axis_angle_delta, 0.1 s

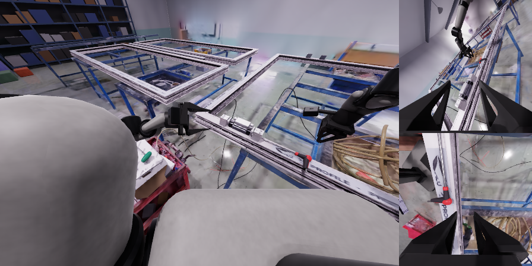R 369 -433 322, 1 0 -100, 77 -64 0, 33. L 354 37 429, 0 -100 0, -71 0 -71, 57. Base. Camera 65 61 664, 70 0 -72, 0 -100 0

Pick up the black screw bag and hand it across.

right rotation: 0.22 -0.95 0.22 0.1; gripper: 3.3
left position: 0.0 0.0 0.0; rotation: 0.30 -0.94 -0.14 0.1; gripper: 5.8
base: 0.5 -0.9 -0.2
